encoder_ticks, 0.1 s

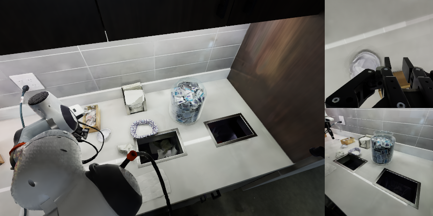R joints 45 26 -17 -97 4 125 42, 589 338 124, 6 -3 -100, 25 97 -1, 24. Camera 143 -2 855, 60 -13 -79, -20 -98 0
2564,2343,1857,943,2095,3476,2526,24

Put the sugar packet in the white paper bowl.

2532,2464,1847,1136,2116,3399,2580,24
